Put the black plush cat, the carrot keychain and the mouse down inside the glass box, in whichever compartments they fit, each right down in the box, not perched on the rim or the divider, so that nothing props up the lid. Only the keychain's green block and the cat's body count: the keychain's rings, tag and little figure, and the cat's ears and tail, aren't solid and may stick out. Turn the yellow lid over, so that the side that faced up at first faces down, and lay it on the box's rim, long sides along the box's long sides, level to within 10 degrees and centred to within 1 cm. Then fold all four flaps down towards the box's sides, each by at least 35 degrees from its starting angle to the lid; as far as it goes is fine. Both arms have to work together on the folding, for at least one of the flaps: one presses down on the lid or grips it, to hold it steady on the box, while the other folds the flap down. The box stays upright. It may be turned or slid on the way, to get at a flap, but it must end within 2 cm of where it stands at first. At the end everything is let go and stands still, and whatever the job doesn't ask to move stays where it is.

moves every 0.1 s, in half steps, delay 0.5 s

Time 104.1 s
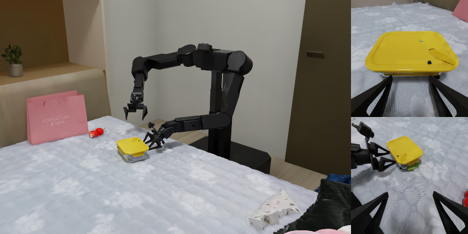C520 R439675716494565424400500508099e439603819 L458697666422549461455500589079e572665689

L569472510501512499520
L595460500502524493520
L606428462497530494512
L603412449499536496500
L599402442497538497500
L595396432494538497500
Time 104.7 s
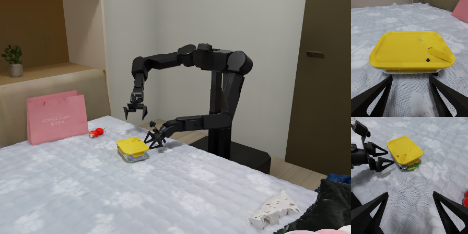C520 R439675716494565424400500508099e439603819 L462696668422551463457500590084e577666687

L579414441494528497500
L562436452494520497500
L532466482499512499500e529460473
L507482490e508482488
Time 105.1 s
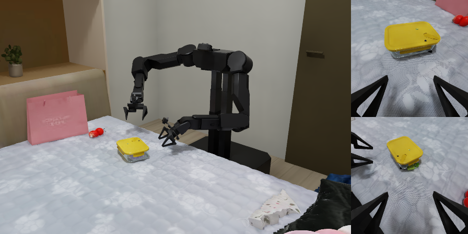C520 R439675716494565424400500508099e439603819 L483688665420559486481498598099e598660674

L500496508
L500498508
L500498508
L500498508
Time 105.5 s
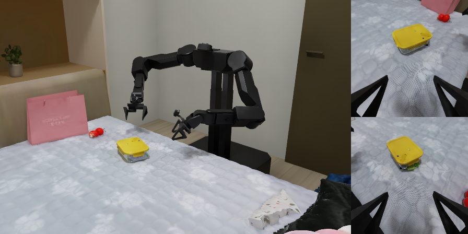C520 R439675716494565424400500508099e439603819 L498674654421562501500499600099e613647662

L501498507
hold
hold
hold
hold
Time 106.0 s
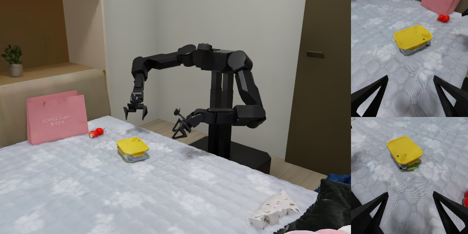C520 R439675716494565424400500508099e439603819 L498673654421562501501500600099e613645660

hold
hold
hold
hold
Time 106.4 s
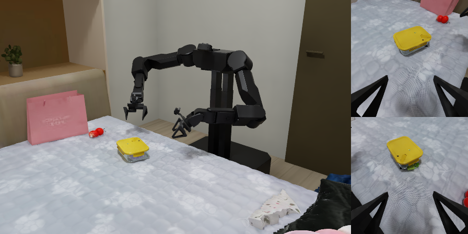C520 R439675716494565424400500508099e439603819 L498672654421561501502500600099e613645660

hold
hold
hold
hold
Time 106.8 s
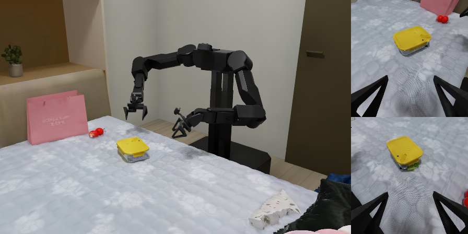C520 R439675716494565424400500508099e439603819 L498672654421561501502500600099e613645660

hold
hold
hold
hold
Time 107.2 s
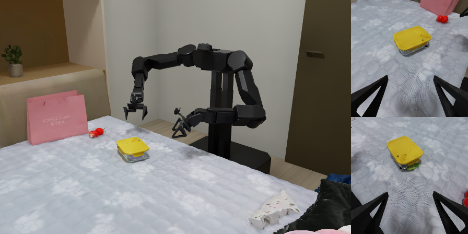C520 R439675716494565424400500508099e439603819 L498672654421561501502500600099e613645660

done
